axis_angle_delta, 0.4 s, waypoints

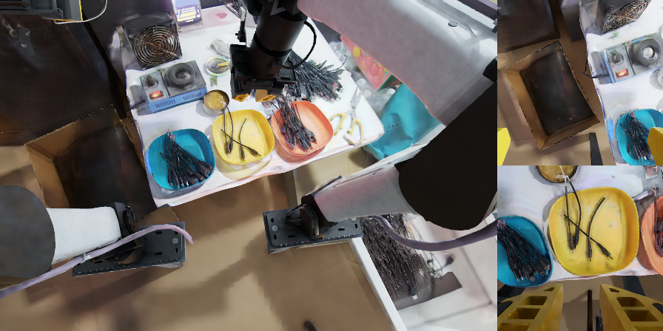R 226 -68 176, 8 15 -98, 0 -99 -16, 25. L 272 236 316, 48 2 -88, -1 -100 -3, 94. Camera -79 9 567, 38 -13 -92, -14 -99 8

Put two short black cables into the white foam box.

right position: -1.4 3.5 -12.4; rotation: 0.50 0.84 -0.23 5.4; gripper: 2.4
